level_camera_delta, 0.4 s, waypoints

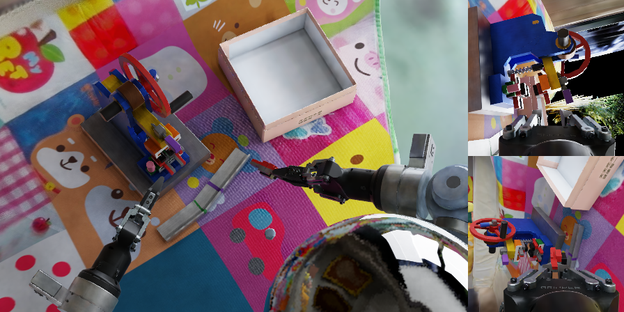R 75 987 383, -82 47 31, 45 88 -16, 10. L -124 983 361, 44 6 90, 24 -97 -5, 29. Camera 1113, 0 92 39, 100 0 0

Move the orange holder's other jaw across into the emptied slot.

R500500500500500500490 L520504508492487477501
